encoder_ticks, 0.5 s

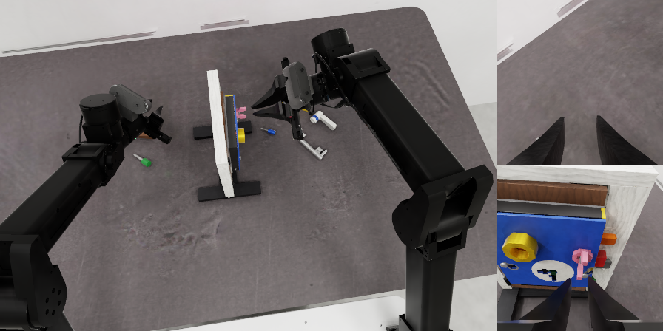R joints 10 132 121 -54 -58 -67, 485 -69 169, 6 88 -48, 100 -4 7, 13. L joints -10 125 86 4 14 30, 578 169 84, 75 -37 -55, -58 -76 -28, 28. Camera 149 -6 747, 35 -4 -94, -14 -99 -1
2166,3553,3429,1432,1384,1288,13,1934,3470,3028,2096,2213,2385,28

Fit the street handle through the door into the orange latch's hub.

2165,3553,3429,1432,1386,1288,13,1960,3530,3160,1861,2056,2100,28
